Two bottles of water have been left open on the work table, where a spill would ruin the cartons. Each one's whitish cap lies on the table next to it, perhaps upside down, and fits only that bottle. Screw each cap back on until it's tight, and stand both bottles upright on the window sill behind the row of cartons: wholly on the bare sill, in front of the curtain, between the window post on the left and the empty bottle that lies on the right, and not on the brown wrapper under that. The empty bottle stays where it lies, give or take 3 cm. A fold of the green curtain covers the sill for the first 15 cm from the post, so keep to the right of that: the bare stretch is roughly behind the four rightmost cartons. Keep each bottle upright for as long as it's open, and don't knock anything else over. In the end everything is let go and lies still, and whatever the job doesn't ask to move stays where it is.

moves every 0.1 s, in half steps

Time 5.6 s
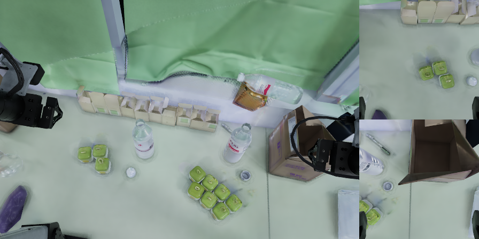C559 R597630299506587549599500488099 L425630325507588547599501483098

R483510506508494497500
R463520514516486496500
R427538512528474495500
R398546509540466496500
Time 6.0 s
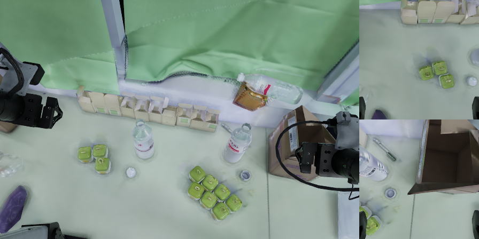C559 R590637303503581558600498498099 L425630325507588547599501483098

R376552509546460499500
R367554515547460503500
R362548527543460505500
R363542537541462508500
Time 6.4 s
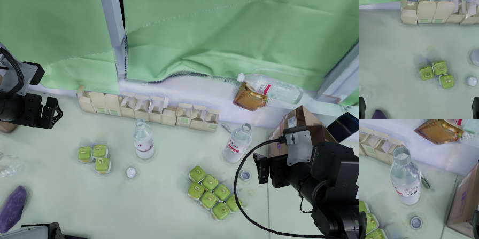C559 R569644307486562577597494522099 L425630325507588547599501483098

R365534535536466512500
R364534523530470517500
R362536523524474519500
R364548527520476518500
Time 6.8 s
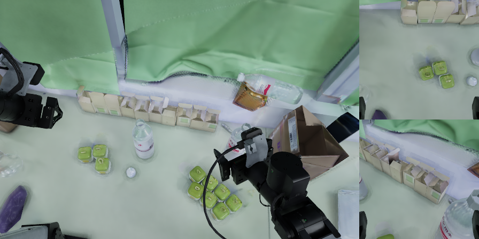C559 R540649314461537584589494545099 L425630325507588547599501483098

R369560532514480517500
R373566534514480515500
R373568536512480515500
R373570536512480515500
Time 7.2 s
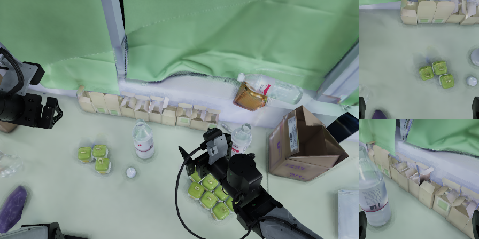C559 R517658321446521581582495556098 L425630325507588547599501483098

R375578516510480515500
R377582495510478517500
R401568479508482515500
R427558472505486511500
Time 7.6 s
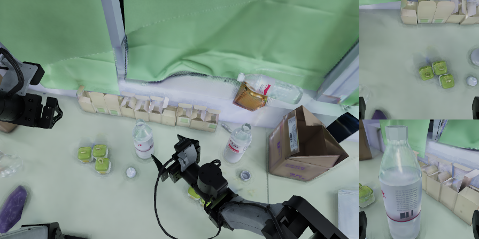C559 R498671320434510574574497567098 L425630325507588547599501483098

R460528482503492510500
R483512494
R496502500
R496496500
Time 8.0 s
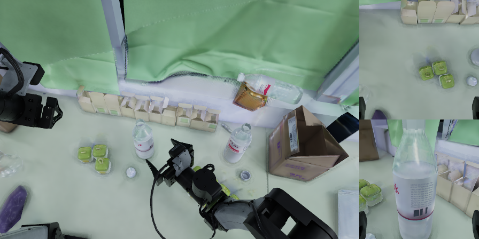C559 R495674319432508573573498568098 L425630325507588547599501483098

R496498500
R496498500
R496498500
R496498500
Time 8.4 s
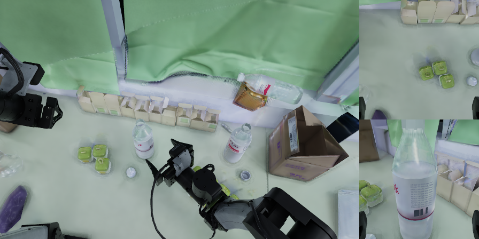C559 R495674319432508573573499568098 L425630325507588547599501483098

R496496500
R498496500
R498496500
R498496502
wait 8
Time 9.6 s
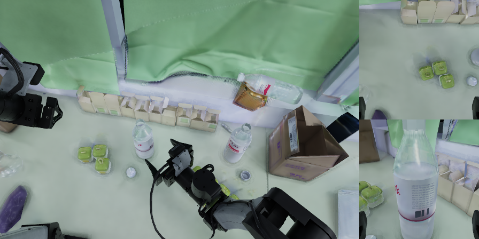C559 R494674319432508573573499568098 L425630325507588547599501483098

hold
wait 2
R487502511
R474502521
R458504535
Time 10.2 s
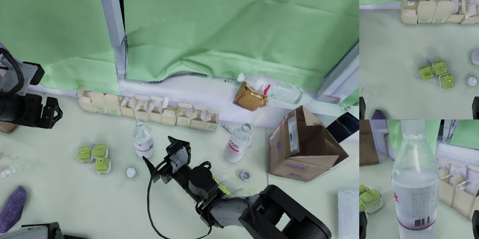C559 R492673321432506573573499568098 L425630325507588547599501483098

R448510542
R452512543
R460512539
R467508532
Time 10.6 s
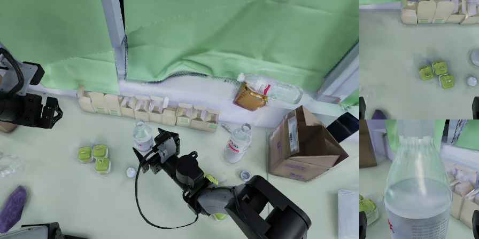C559 R483674329432506573573499568098 L425630325507588547599501483098

R471508529
R478508520
R484510516
R491510507
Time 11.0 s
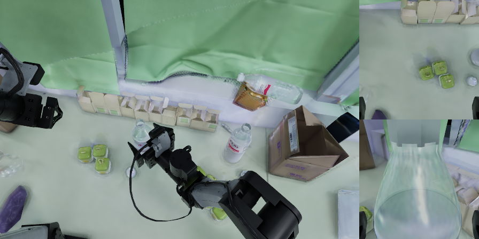C559 R480674333432506573573499568098 L425630325507588547599501483098

R494508503
R498508500
R498508498
R500510498498498496460
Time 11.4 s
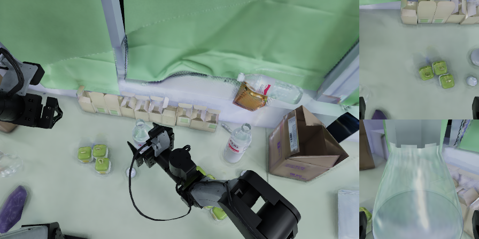C559 R480674333432506573573499568088 L425630325507588547599501483098

R500510498498498496460
R500506498498498498460
R500504498498500498460
R500504498498500498460
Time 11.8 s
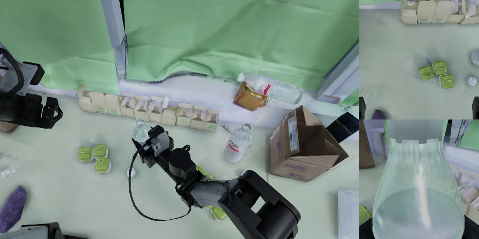C559 R479675333432507573573499568063 L425630325507588547599501483098

R500504498498500498460
R500504498
R498468500504500504490
R496432502509500509490
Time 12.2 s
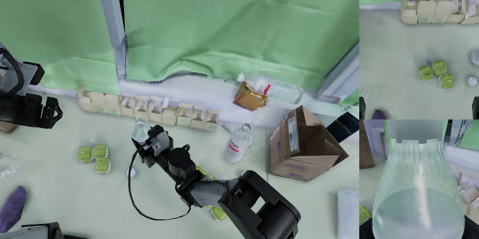C559 R479675333432508573573499568063 L425630325507588547599501483098

R496402502511500511490 L517520508493494495500
R498372500516500514490 L534538516487488489500
R506356483518498516490 L561574526476478481494
R511338471520496520490 L582600529467466475494
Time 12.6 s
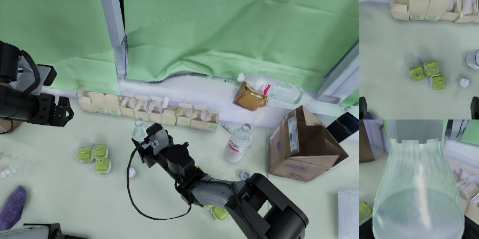C559 R480673333432514572573499569063 L432637327511591540599494487094

R523346435522492522490 L594616518461458478493
R534368406522488522490 L597618505460450480500
R526402387520484520490 L593618490460446488494
R511426382518480518490 L590616480463444492500
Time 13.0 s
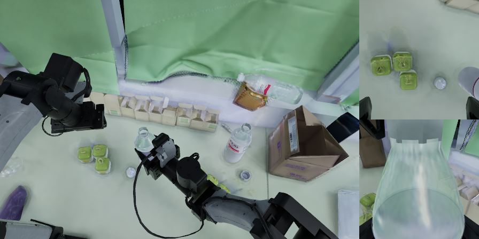C559 R484666318428511569569499572063 L449657328513597522599485507086

R499434379516478516490 L587618466466444498494
R495430380516476518490 L582616457466442504500
R499434398516480520490 L572616442469442509494
R507444417517484522490 L567616432471440515500
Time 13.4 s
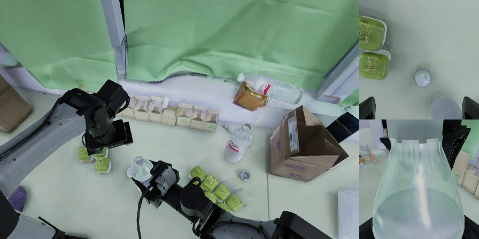C559 R483669299420511559559499580063 L465677320507600506595491531079

R509462451514492521490 L547596436478448517500
R507476473512496519490 L533578448484454516500
R503478492512498517490 L513544474493466511500
R502490496509500511490 L501522490499478506500
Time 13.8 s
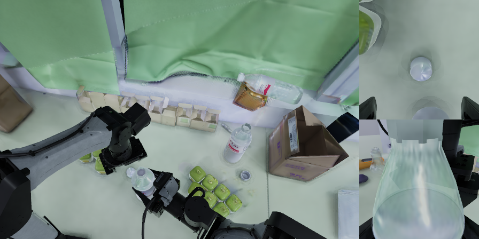C559 R483671295418507557557499582063 L471688312500600498588501548078

R503502494505500506490 L496508498500488504500
R503502494504500502490 L496506500500494504500
R501502494506500499490 L496506500
R503512492506500495490 L496506500
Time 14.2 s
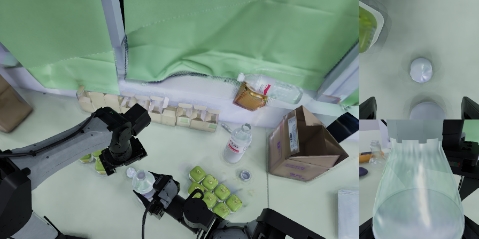C559 R483675294418509557557499582063 L470688312500600498586501551078

R503510492504500496490 L498506498
R503510494 L498506498
R505508493 L500504498
R506508495
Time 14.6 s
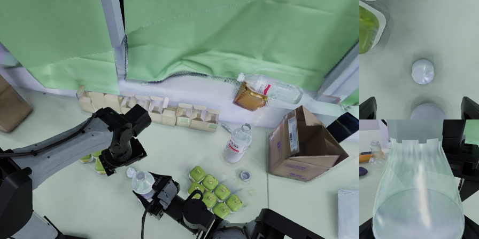C559 R483675294418508557557498582063 L470689312498600498586502552078

R506508495
R506508495
R506508495
R506510495
R506508495
R504508498
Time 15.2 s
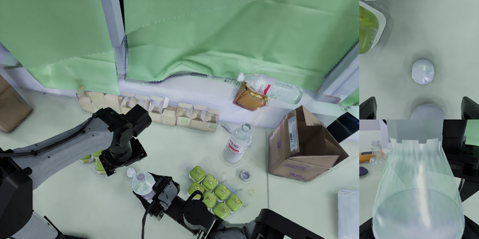C559 R483675293418508557557497582063 L470689312498600498586502552078

R504508498
R504508498
R502508500
R502508500
R502508500
R502508500
R502506500
R502506500
R502506500
R502506500 L502514500
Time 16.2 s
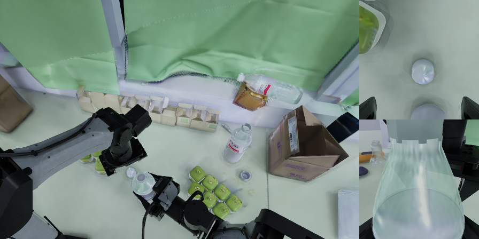C559 R483675293418508557557497582063 L470689312499600498586502552078

R502506500 L506528499
R502506500 L508546495500504500500
R502506500 L509558493
R500506500 L505554491
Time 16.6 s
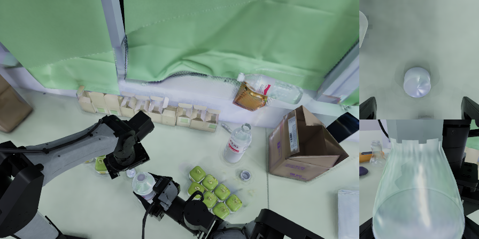C559 R483675293418508557557497582063 L472697312499600499587501550078

R500506500 L501546494
R500506500 L500536496
R502506500 L498530498
R500506500 L498522498
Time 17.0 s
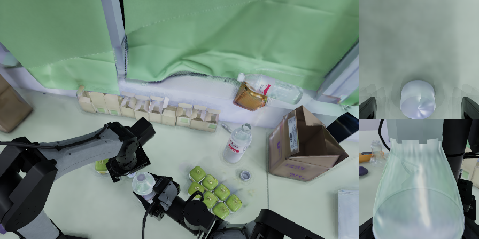C559 R483675293418508557557497582063 L472704311499600499587501549078

R500506500 L498516498
R500506500 L500508500498500500494
R500506500 L500502500498500500494
R500506500 L500500500500500500488
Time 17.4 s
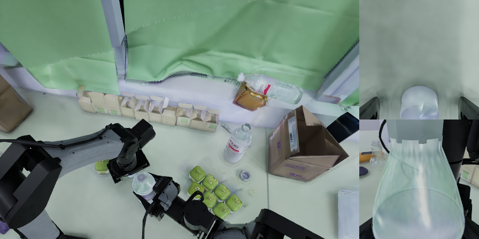C559 R483675293418508557557497582063 L472705311498600498587502549070

R500506500 L500498502500500500488
R500506500 L500498502500500500488
R500506500 L500498502500500500488
R500506500 L502496502500500500488
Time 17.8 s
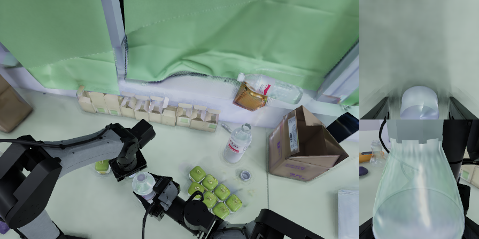C559 R483675293418508557557497582063 L472705311498600498587502549053

R500506500 L502498502500500500488
R500506500 L502498504502500498488
R500506500 L502496504502500498488
R500506500 L502496502500500500488
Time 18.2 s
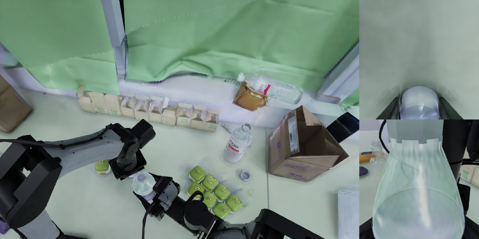C559 R483675293418508557557497582063 L472705311498600498587502549033

R500504500 L500496502500500500488
R500504500 L502496504502500498488
R500506500 L502496504502500498494
R500504500 L502498502502500500494
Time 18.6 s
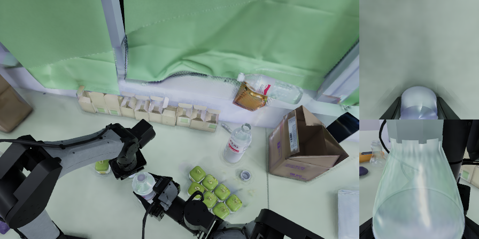C559 R483675293418508557557497582063 L472705311498600498587502549031

R500506500 L502470502502500500494
R500506500 L502444504502500500504
R500506500 L515396512506498495500
R500506500 L530356521513494489500
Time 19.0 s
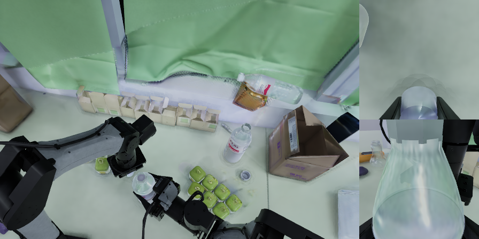C559 R483675293418508557557497582063 L472697311496600495587506549031

R500506500 L545334525520492484500
R500504500 L551334521522488481500
R500506500 L541338504518484482500
R500506500 L527340489518482480500
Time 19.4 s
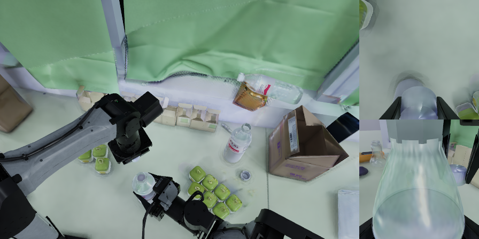C559 R483675293418508557557497582063 L478673313502600502585498552031

R500506500 L519338474518478478500
R500506500 L518336464516476476500
R500506500 L529382432506462481500
R500506500 L538430407496446486500
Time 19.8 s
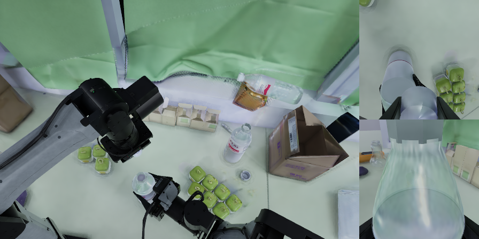C559 R483675293418508557557497582063 L483648305511599509578486561031

R500506500 L528484402488444497500
R500506500 L511510418485444506500
R500504500 L497512454490456505500
R500506500 L489508477494470505500
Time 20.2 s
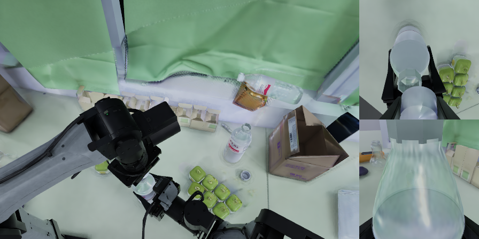C559 R483675293418508557557497582063 L487648293508600505565491576031

R500504500 L489502491498482502500
R500506500 L489502493500492502500
R500506500 L489502493
R500504500 L487502493
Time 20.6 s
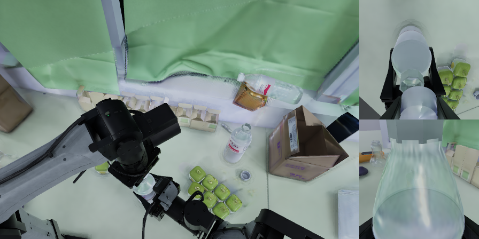C559 R483675293418508557557497582063 L487648293507600504559492580031

R500506500 L489498495
R500506500 L493496495
R500504500 L496498496
R500506500
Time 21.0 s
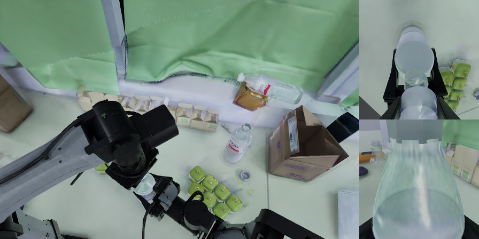C559 R483675293418508557557497582063 L486648292507600505559492580031

R500504500
R500504500
R500504500
R500504500 L502500500
R500504500 L504502498
R500504500 L504514498496500502500
R500504500 L504522500495500507500
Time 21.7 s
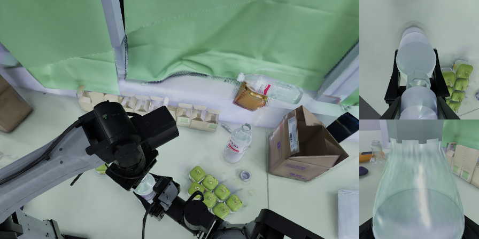C559 R483675293418508557557497582063 L486649292506600504559493580031

R500504500 L504528502495498507500
R500504500 L508532501495498507500
R500504500 L508536503495498507500
R500506500 L511538505495500507500
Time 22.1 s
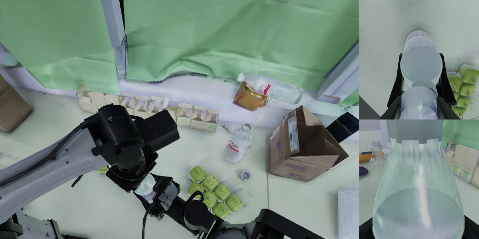C559 R483675293418508557557497582063 L485652291503600503559496581031

R500504500 L511538505495500507500
R500506500 L508534503495500507500
R500506500 L504532502495500507500
R502506502 L504528502497544506500
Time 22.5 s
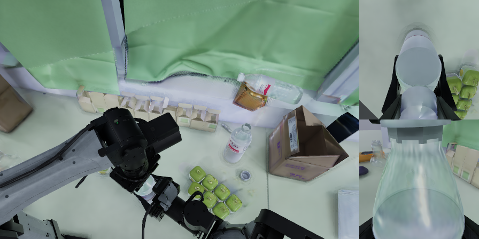C559 R483675293418508557556496582063 L486655291503600502560496580031

R502506502 L504524502499590506500
R502506502 L502526502501628508500
R502504502 L500526502501648510500
R502504502 L500526500501658512500
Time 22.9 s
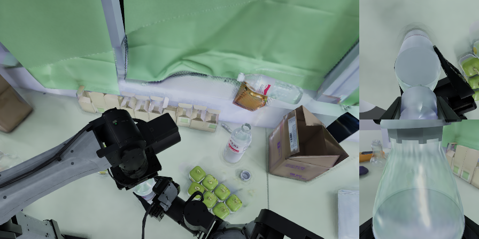C559 R483675293418508557556496582063 L486655291504600503593496536031

L500528500501662512500
L500528502501666512500
L502530502501666512500
L502528500501666512500
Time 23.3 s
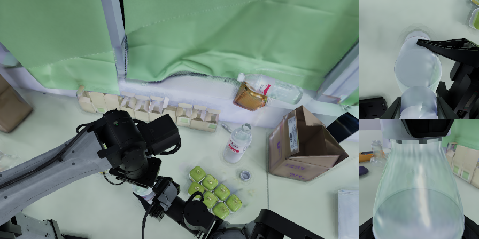C559 R483675293418508557556496582063 L486656291503600503592498460031

L504526502501666510500
L504526502501666510500
L502526502501666510500
L500526500501666512500
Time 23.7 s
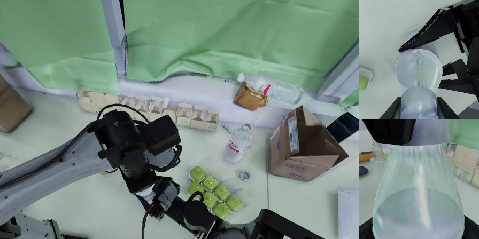C559 R483675293418508557556496582063 L486657291504600504537502407031

L500526500501666512500
L500528500502668514500
L500530500502668514500
L500530500502670514500
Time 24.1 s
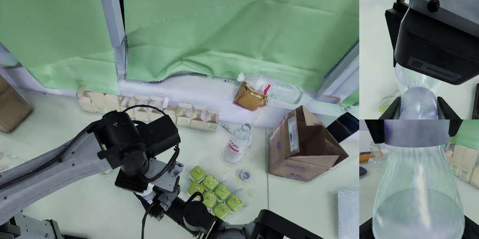C559 R483675293419508558558497581063 L486657291505600504468505405032

L500500500500500500500
R498502496 L500500500500500500500
R498502496 L500500500500490500500
R498502498
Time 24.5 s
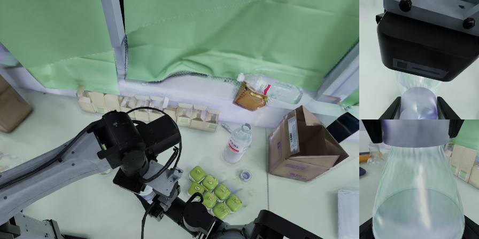C559 R483675293419508559558497581063 L486657291505600504462506408032

R498502498
R498502498 L500504502502526502500
R498502498 L500508502504552502500
R498502498 L500508502504576504500
L500508500505592506500
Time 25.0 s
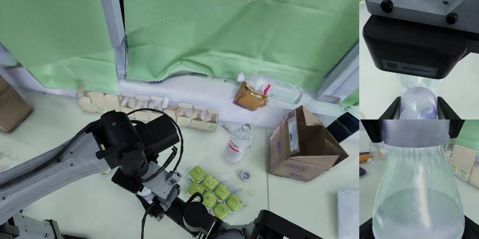C559 R483675293419508559558497581063 L486657291506600504450506414032

R498502498 L500508502507608507500
R498502498 L500508502509616507500
L500508504509588507500
R498502498 L498508504507566505500
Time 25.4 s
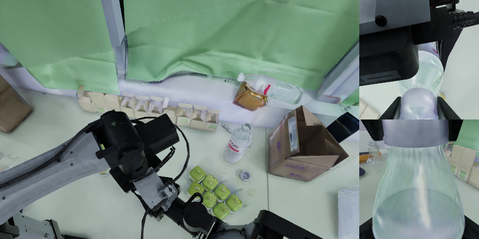C559 R483675293420508559559496581063 L487657291507600503424507435032

R498502496 L500508504505552506500
R498502496 L498508504505542506500
R498502496 L500508504505538506500
R498502496 L500508504505534506500
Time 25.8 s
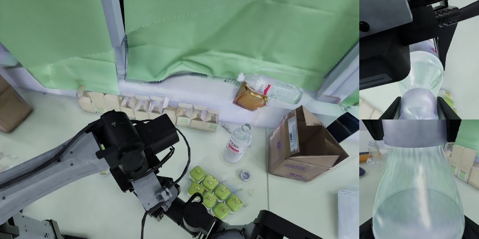C559 R483675293420508559559496581063 L487657291507600503419507442032

R498502496 L498508504504530504500
R498502496 L498508504504524504500
R498502496 L496508502503518506500
R498502496 L496508504503514506500
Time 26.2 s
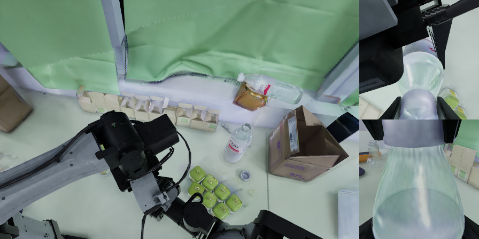C559 R483675293420508559559496581063 L487657291507600503415508449032

R498502496 L496506504503510506500
R498502496 L498506504502510504500
R498502496 L499506506502508504515
R498502496 L496506504502508504515
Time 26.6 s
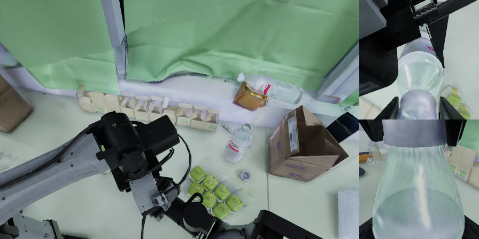C559 R483675293420508559559496581063 L486657291505600504411507454041

R498502496 L498506504500500504509
R498502496 L506500497496492498500
R498502496 L510500495494490497500
R498502498 L510498495495490494500
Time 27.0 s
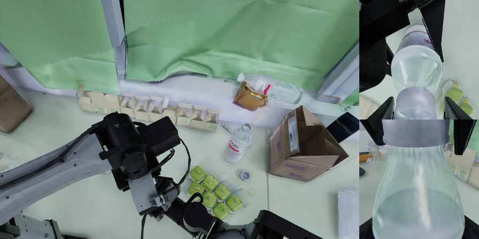C559 R483675293420508559559496581063 L485658292503600506410505457045

R498502496 L508468495497490490500
R498502496 L505440493498490486500
R492434501507494511490 L510388497506464465500
R488368503515494523490 L514352498512436448500
